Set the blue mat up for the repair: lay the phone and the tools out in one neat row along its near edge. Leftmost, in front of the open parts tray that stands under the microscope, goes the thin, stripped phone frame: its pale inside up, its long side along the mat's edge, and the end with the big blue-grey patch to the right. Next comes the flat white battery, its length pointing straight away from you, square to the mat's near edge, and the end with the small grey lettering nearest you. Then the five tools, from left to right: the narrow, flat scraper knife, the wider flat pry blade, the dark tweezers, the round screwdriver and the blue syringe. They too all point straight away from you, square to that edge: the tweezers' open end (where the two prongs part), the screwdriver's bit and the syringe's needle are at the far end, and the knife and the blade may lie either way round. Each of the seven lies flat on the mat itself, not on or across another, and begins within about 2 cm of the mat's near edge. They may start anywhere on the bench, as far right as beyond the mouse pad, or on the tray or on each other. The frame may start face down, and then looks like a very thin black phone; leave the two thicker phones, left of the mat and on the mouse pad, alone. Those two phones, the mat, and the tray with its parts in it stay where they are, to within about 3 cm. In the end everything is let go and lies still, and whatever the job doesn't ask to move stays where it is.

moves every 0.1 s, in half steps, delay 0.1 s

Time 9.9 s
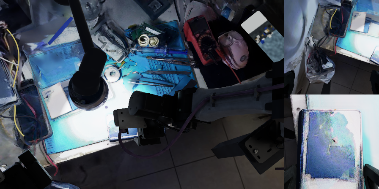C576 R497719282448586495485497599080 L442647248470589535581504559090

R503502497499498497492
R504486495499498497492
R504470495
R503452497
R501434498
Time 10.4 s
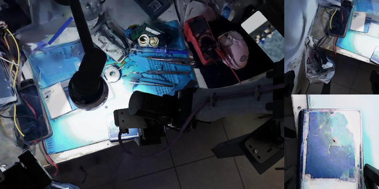C576 R498718281450586494484498599080 L442647248470589535581504559090

R491438501
R479444504503500510490
R474454505502500512490
R474460507504502512490
R469458507503502514490
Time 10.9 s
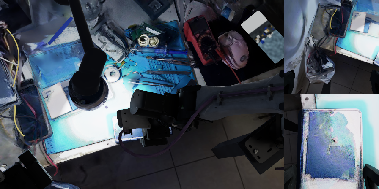C576 R501716280456589492484501599080 L442647248470589535581504559090

R467458508504502517490
R469460507504502517490
R478472506504502512490
R485486505503502508490
R491496505
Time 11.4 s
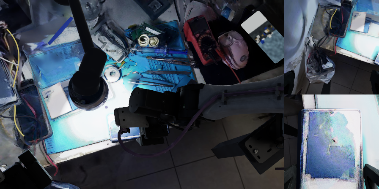C576 R498711281450586493484499599080 L442647248470589535581504559090

R495500502
hold
hold
hold
hold
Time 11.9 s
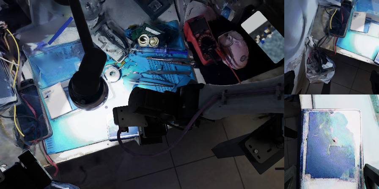C576 R497710281449586494485498599080 L442647248470589535581504559090

hold
R525484508498506499490
R546466519498512499490
R550466520498528499490
R546480519498542495490
R536508517496552490490
R536524519495558485490
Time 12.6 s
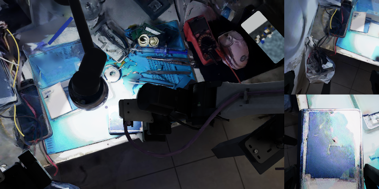C576 R500702284444583500497498600080 L442647248470589535581504559090

R529526518496560488490
R521524522497562490490
R515524521497564490490
R511524522497564490490
R506524522499564491490
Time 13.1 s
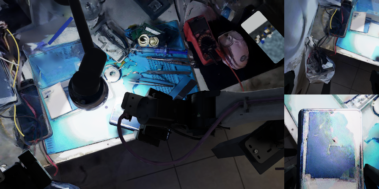C576 R501703285450585517533501594080 L442647248470589535581504559090

R504522521500564494490
R506524522501566492490
R508524523501566492490
R510524523501566492490
R514526523502566490490
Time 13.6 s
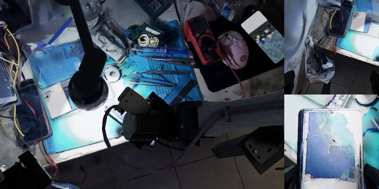C576 R497704286458585531565504576080 L442647248470589535581504559090

R517526522503564488490
R520526521504564489490
R523526522504564489490
R525526523505564487490
R525528523506564485490
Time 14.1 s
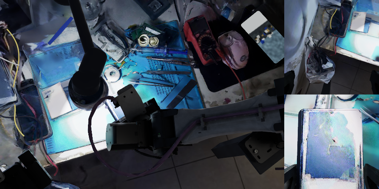C576 R494706287471587541588507548080 L442647248470589535581504559090

R528526522506564485490
R531526519507564483490
R537526519507564483490
R537526521507562481490
R541524521506562479490
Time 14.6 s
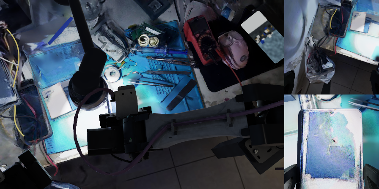C576 R491708287486588545599509512080 L442647248470589535581504559090

R544534520508544480490
R550542520509528478490
R555540520509516478490
R548542519509508478490
R546542519509504478490
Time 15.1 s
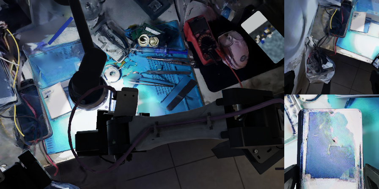C576 R490710287494589546599510494080 L442647248470589535581504559090

R546546519509502478490
R544544520509502478490
R542544519509502478490
R539544520508502480490
R540544518508502480490
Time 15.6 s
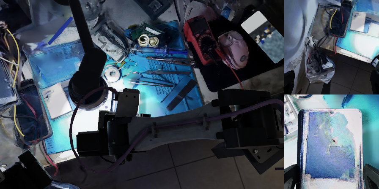C576 R491713287495589546599509494080 L442647248470589535581504559090

R540538518508502480490
R541534516508500480490
R543534517509500478490
R543534517509500478490
R543534517507500477490
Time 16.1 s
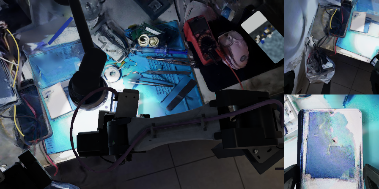C576 R491714288495588547599509493080 L442647248470589535581504559090

R543534517507502477490
R542532513506500479490
R539528505501500481490
R535526499497500481490
R520512497497500490490
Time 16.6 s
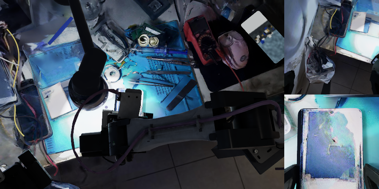C576 R495718289501586551600503494080 L442647248470589535581504559090

R500500500500500500490
hold
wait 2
R500500500500500500514
R500500500500500500511
R500500500500500500509
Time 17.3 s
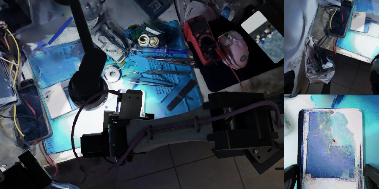C576 R494718289499586551600504494088 L442647248470589535581504559090

R509502499
R509502499
R509502499
R501488498498500499500
R494474498499500504500
R492458499
R488440497500500506500
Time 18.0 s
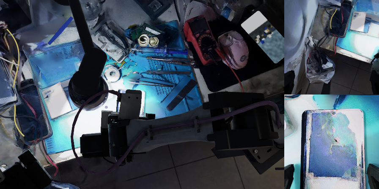C576 R496718289502586550600501494089 L442647248470589535581504559090

R505434509501500509500 L517524505498508499500
R527430519500500511500 L532548511497514497500
R550428526503500510500 L548566515495522496500
R535428525501500513500 L539548516499518497500
R524430525501498518500 L539542520503520497500
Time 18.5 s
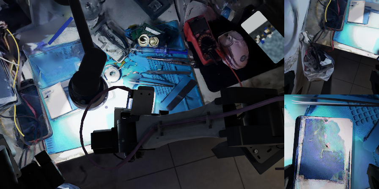C576 R507714292509586550599494492089 L448658249476592531586505552090

R523438524503496520500 L543546522503524497500
R530440527503496520500 L552558521501528496500
R508442523503496525500 L542544519501524498500
R501442524502496527500 L541544521503524497500
R507444526502496527500 L542546523503524497500
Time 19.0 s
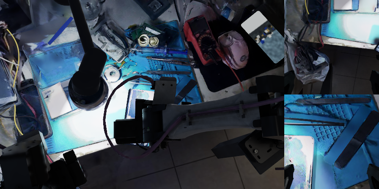C576 R519710295511586550599491492089 L455668251482593531591505540090

R520444530503498525500 L551562523499528497500
R507446525503498525500 L541546521501524498500
R506446524505496526500 L542548523501524498500
R511450526506496524500 L544556524499526497500
R524448531506496524500 L553570524495530496500
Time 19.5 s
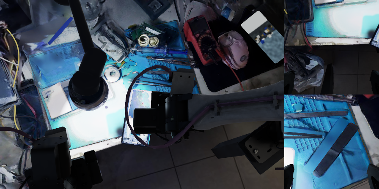C576 R531706300511587549599492492089 L464680254488594532597504525090

R508450527506496524500 L542558519495524496500
R508450527506496524500 L543556522497524497500
R514452529506494522500 L547556523499526497500
R529450535506496522500 L556568522496530499500
R514452529506496522500 L545558518494524498500
